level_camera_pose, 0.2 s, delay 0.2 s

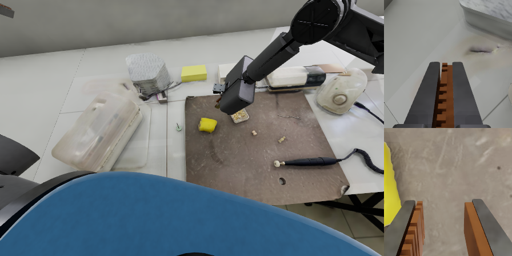R 74 391 273, -36 92 15, 25 -6 97, 16. L -395 121 331, 16 76 63, 73 33 -59, 0. Base. Head 15 66. Camera 486, -5 91 41, 100 6 0
R518598318464592515525494597016 L401530333516576563573533441000 B500500500 E500500

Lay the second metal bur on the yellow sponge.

R574604319491599507531496595014 L401530333516576562573533440000
